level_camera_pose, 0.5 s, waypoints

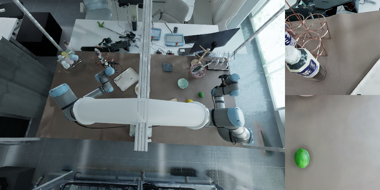R 865 1329 502, 14 99 1, 98 -14 13, 88. L -343 1387 762, -10 86 51, 99 15 -6, 60. Camera 1583, 1 95 31, 100 -1 0
R716832376514599501598486513088 L414847440490586551599515494060

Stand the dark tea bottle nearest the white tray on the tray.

L399838447483587547594501533059
